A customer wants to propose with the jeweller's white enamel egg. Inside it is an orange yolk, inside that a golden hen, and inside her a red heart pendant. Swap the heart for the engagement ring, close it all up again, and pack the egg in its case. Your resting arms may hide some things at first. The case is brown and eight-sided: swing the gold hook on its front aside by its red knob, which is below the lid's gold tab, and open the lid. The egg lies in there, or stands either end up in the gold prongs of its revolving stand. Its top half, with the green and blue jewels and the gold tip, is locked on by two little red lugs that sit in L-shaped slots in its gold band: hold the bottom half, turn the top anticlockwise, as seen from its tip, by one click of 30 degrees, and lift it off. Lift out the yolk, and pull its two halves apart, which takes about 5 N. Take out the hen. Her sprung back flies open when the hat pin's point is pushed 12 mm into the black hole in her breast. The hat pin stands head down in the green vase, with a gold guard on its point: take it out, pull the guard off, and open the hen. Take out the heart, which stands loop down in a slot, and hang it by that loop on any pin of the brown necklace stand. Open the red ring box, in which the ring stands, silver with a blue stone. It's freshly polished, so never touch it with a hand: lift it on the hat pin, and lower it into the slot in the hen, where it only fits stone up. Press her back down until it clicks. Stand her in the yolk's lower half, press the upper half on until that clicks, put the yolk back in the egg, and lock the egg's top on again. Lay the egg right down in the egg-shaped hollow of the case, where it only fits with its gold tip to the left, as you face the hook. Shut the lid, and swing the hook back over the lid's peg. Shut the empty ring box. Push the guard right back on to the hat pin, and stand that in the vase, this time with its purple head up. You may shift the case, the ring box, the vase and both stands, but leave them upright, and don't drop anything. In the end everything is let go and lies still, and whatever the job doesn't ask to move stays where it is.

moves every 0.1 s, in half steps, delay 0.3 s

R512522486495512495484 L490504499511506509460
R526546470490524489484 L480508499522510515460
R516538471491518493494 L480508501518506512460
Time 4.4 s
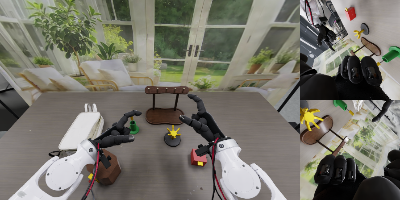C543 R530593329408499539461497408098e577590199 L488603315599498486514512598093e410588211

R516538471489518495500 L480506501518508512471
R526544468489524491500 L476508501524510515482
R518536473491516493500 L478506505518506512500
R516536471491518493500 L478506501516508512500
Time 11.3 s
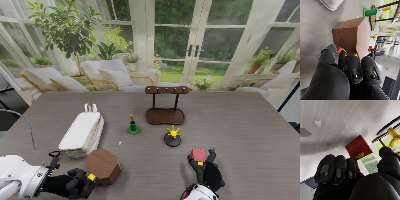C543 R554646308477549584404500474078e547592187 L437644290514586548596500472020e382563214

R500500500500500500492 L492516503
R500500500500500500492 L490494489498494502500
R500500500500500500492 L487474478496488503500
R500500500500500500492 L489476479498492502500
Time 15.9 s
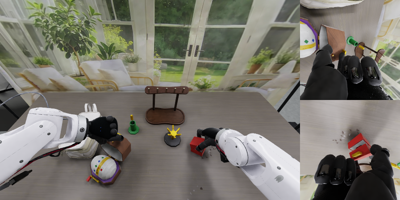C543 R559640324464593488462474411056e595577224 L458619321487598514589505546034e389567232

R479490511478498471500 L496500503
R483494508488498484525
R489496506497498496525
R496496503502498500513
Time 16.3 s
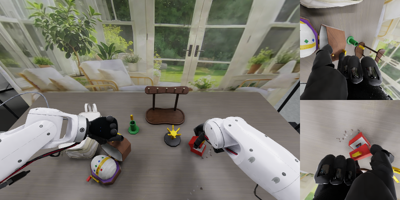C543 R557638326484595473457468416056e591576235 L458619321488598514589505546034e388565233

R498494502 Le493488505
R498494502 Le493488505
R498496502
hold
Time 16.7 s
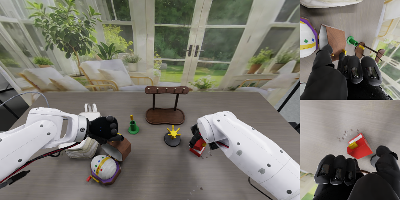C543 R556638326486595471456467416075e589575239 L459619321488598513589505546034e388565233

hold
hold
hold
hold
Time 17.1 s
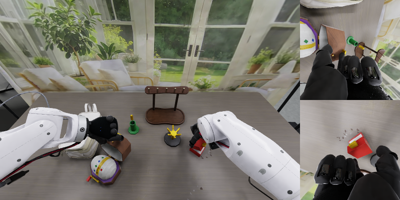C543 R556638326486595471457468416075e589575239 L458619321488598513589505546034e387564234

hold
R503502495513508504500 L500478498500498498500
R505506493526516511500 L500454498498496498500
R510512484528518512500 L493452493493486491500
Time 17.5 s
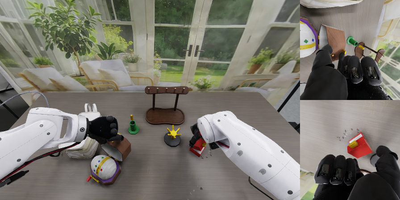C543 R556638326486595471457468416075e590576237 L458619321488598513589505546034e387563233

R509514481526518512500 L488464488490476483500
R507512481528518512500 L472488474488472484500e469474466
R507512481528518512500 L467498464486474484500e464466459
R507514481526520512500 L457512456484474486540
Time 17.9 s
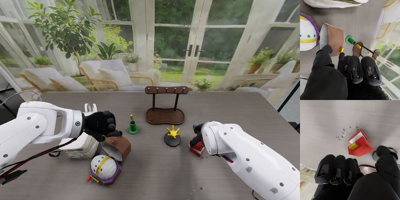C543 R557638326477597494449482416075e592578228 L457611320493600507583502555034e384561231

R507514481526520512500 L457516452486474484540
R502514486515512508495 L457526450486474484531
R500512488503504504495 L457532452486474484513
R500504498500500502491 L464538457484474484506
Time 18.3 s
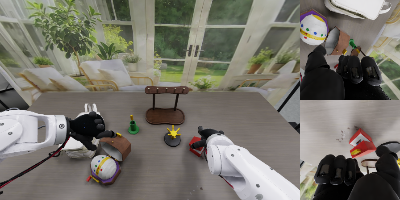C543 R559639324470594518439496421075e592582217 L450612312506600497571498570071e379555223

R500502500500500502491e487510492 L468540462484474484500
R502502500498500500491e485510492 L480546475486478486500
R500504498498502500491 L486554484488480488500
R500502500500500500491 L497556492493488491500
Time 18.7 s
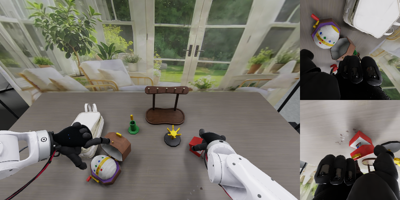C543 R559640323469593521438497421064e590584213 L442618305520597489556498583084e375549216

R500500500500500500491 L501554492
R502500500500500500491 L503542495
R502500500500500500491 L504522497
R500500500500500500495 L504506499
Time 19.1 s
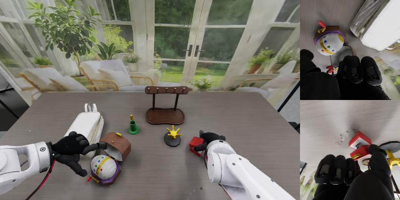C543 R558640323469593520438496422052e589584212 L440628303526596486548500588084e375551214

R498496502490498489495 L504498499
R495492505481494478495
R491490507478492473505
R489490510478492473500e486494561
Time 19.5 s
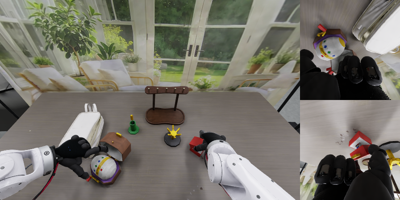C543 R559640323471594518438496422052e588584215 L440631303526596486548500588084e376553214

R487490510478494473500e474498560
R485492510478498475500
R485492510478498473500
R486492512476498473500
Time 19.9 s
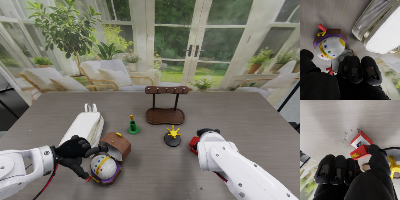C543 R558638324490600501440495420052e587582226 L440631303526595486548500588084e376553214

R486494512476498473500
R485494510478498473500
R489496508488498484529
R493498505495498495529
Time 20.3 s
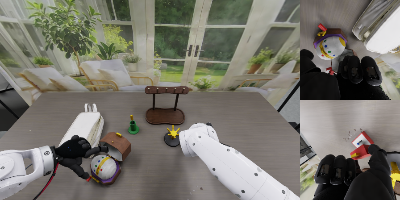C543 R556637325510598484439493421052e581581238 L441631303526595486548500588084e376553214

R498498502500500500517
hold
hold
hold
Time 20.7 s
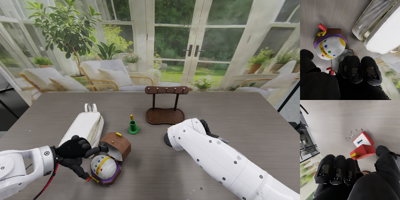C543 R555636326517596479440493421075e577580243 L441631303526595486548500588084e376554214

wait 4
L503514504
L507526505
L507532505
L507530505
L503520504
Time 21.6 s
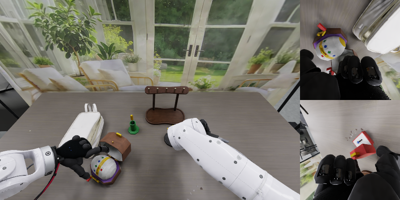C543 R555636326517596479439493421076e577580244 L441633303526595486548500588084e377555214

L503516504
L501514504
L502516502
L500512502
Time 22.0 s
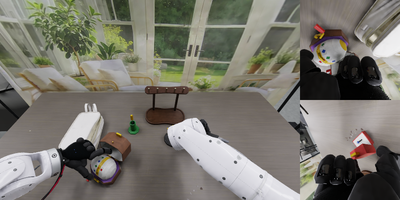C543 R555636326517596479439493421076e577580244 L443638304526595486548500588084e379559215

L500512502
L501514504
L502516502
L500510502500498502460
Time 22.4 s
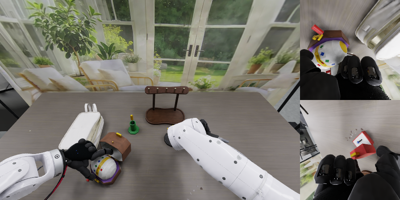C543 R555636326517596479439493421076e577580244 L443640304526595486548500588084e381561215

L498504500500498502460
L496504501500500502460
L496504501500500502460
L496504501500498502460
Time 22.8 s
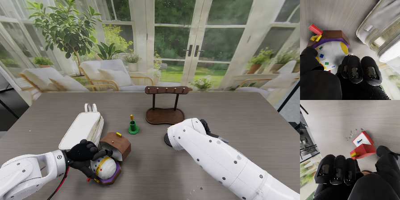C543 R555636326517596479439493421076e577580244 L444641304526595486548499588072e381562215

L496504501
L496504501
L496504499
L496504499
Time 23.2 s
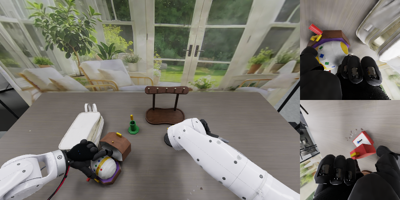C543 R555636326517596479439493421076e577580244 L444641305526596487548499588072e381562215

L494504501
L496504501
L496504499
L494504499
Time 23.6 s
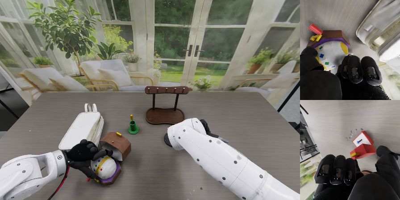C543 R555636326517596479439493421076e577579244 L444641305526596487548499588072e381562215

L496504501
L496504501
L494504501
L494504499
L496504499
R495476505 L496494501
R491454509 L496484501
R490444516503496504500 L496474501
R494450515505496507500 L498470502
R501464508510492517516 L495456491
R505474503514488524516 L489444479
R514482496516488526508 L503440479513510506490
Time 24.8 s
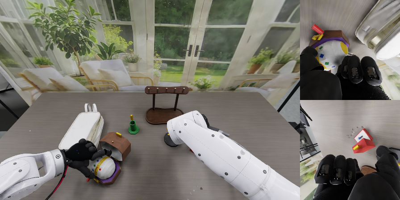C543 R553627328514597481441492420076e579578244 L443638304525596486547501588072e379559214

R513484494516490526500 L522442485526518511490
R515484492514490526500 L543440490530520510490
R517484492514490526500 L550438495528518512490
R517490494508494515500 L538456497517512508490
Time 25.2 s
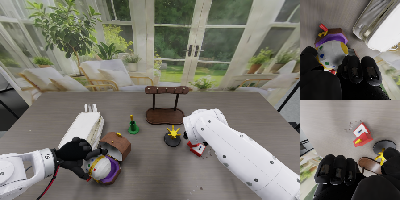C543 R553622329496600492449491414091e587578237 L443628301520598493552495585072e375551213

R515494492508494513500 L543458502519512505490
R509488493511490521500 L550454511526516511490
R515492492508494515500 L549458507519514505490
R517492494508494515500 L552464511519512503490
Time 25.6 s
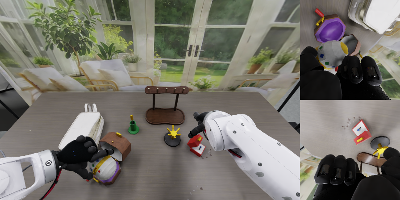C543 R554619328481598499456491410091e593577228 L450620300512599507561487579072e374548213

R511490494511490523500 L557464518523514509490
R517492494508494515500 L554468513519514505490
R517494492508494515500 L553470519519514505490
R507488495511490523500 L560474526523516509490
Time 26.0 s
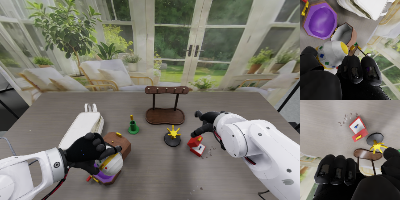C543 R555616328466594505464492407091e597577221 L460613303506598521569481570072e376552214

R513494494508494515500 L551476521519512505490
R514502496 L552482523519512505490
R505506495 L559486530523514509490
R502504498 L552486525517512506490
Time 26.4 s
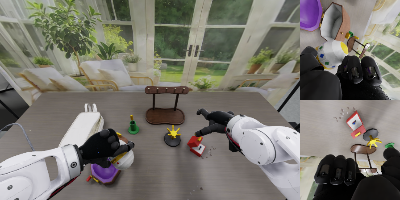C543 R557613327455589510469495405091e600576215 L470609306504594533576476560072e381560218

R500504498 L552488527517512506490
R500504498 L558490536523516509490
L553490529519514505490
L551494531519514505490
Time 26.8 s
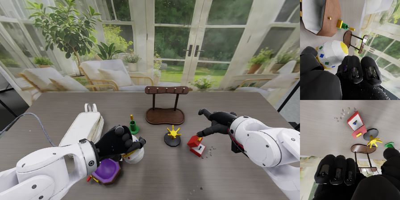C543 R558613327455589510469495405091e600576213 L479607312501589546583474550072e386567223

L558496536521516509490
L549496530517512506490
L551494531519512505490
L558498536523516509490
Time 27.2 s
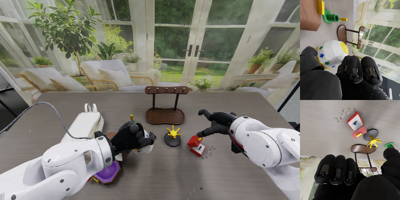C543 R558614327455589510469495405091e600576213 L490607318501581558589473537072e393572229

L549496530517514508490
L547496532519514507490
L558496536526516511490
L546496526517512506490
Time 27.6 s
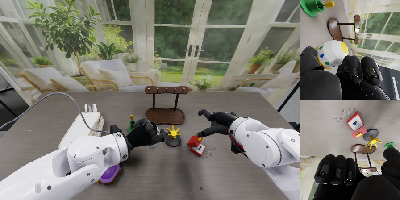C543 R558614327455589509469494405091e600576213 L499608324502573568593474525072e400575236

L548494526519514507490
L555496535526518511490
L544494522517512506490
L539494521517512508490
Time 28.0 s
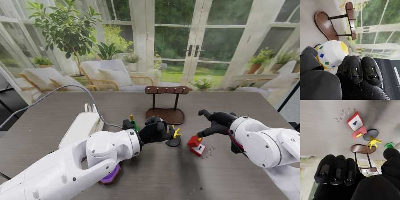C543 R558614327455589509469494405091e600576213 L508608330505563578597478512072e407576243

L548494526524516511490
L537492519517512508490
L532492516517512508490
L534494515521514509490
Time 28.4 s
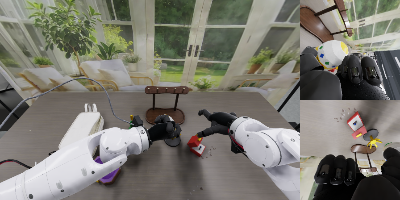C543 R558614327455589509469494405091e600576213 L517608334510551586599484499072e413576249

L534492513517514508490
L528494510517514508490
L524494511521514507490
L521498507519512507490
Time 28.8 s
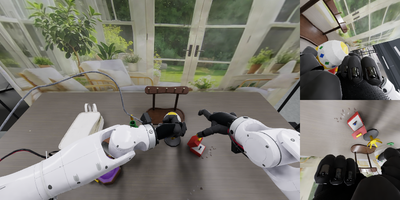C543 R558614327455589509469494405091e600576213 L523608337514541590599490489072e417574254

L513502504511508507490
L506506503506506503490
L505508503506504501490
L504510501506504501490
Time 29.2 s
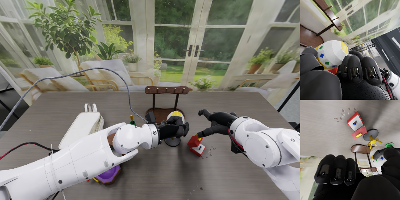C543 R558614327455589509469494405091e600576213 L527609338519532593598498480072e420573256

L504506501e502488514
Le500486512
L502496502
L500494502
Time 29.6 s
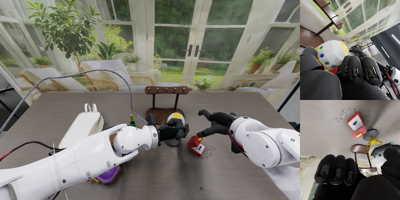C543 R558614327455589509469494405091e600576213 L527611338521529593598499478072e421573257

L500494502
L500494502
L500494502
L500494502
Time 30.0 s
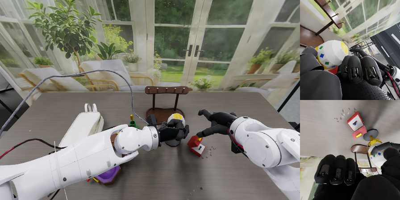C543 R558614327455589509469494405091e600576213 L528611338522529593597499478072e421572258

L500496502
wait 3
L498510500500500502490
L498518500499500504490
L498520498
L500518498
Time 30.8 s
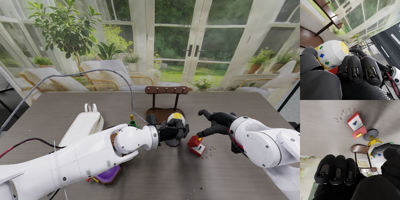C543 R558614327455589509469494405091e600576213 L527611338522528593597499478072e421572258

L502520498
L502522498
L501516496e503494508
L500514498e501492508
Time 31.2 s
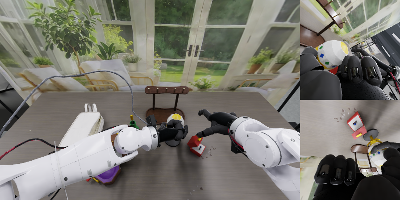C543 R558614327455589509469494405091e600576213 L527614339521529593598501478072e422572259

L500514500
L498516502
L500510498500500500523
L498508498500500500523
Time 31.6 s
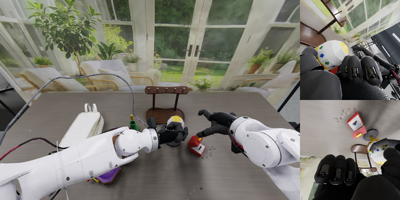C543 R558614327455589509469494405091e600576213 L527616339521529593597500478072e423571259

L498508498498500502520
L498510498
L498508498
L498506498
